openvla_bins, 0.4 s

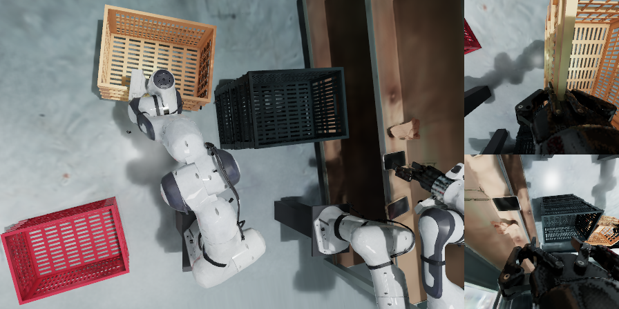R 619 37 1234, -31 -37 88, -95 5 -31, 88. L -328 -255 1450, -30 -2 95, 8 -100 0, 15. Camera 1901, 30 3 -95

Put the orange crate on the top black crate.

128 128 128 128 128 128 255 153 127 63 129 129 128 0
